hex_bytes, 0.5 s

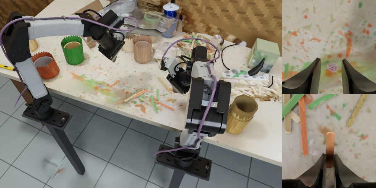R 147 749 615, -48 77 42, 52 -13 84, 9. L -135 701 766, 27 85 45, 71 13 -69, 26. Camera 852, 0 79 62, 100 0 0

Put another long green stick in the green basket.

71488F5E46545C1A2CFFF80CB4E8BE8F09555C6B2A
